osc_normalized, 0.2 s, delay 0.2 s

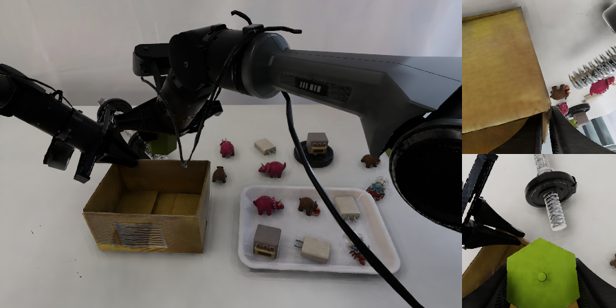R 431 105 174, 51 40 -76, 50 -86 -12, 47. L 458 183 95, 17 -66 -73, 96 -5 27, 6. Camera -8 -16 457, 80 1 -60, 0 -100 -1

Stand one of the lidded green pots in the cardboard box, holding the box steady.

[-0.010, 0.021, 0.001, 0.000, 0.000, 0.000, 0.13, 0.000, 0.000, 0.000, 0.000, 0.000, 0.000, 0.98]
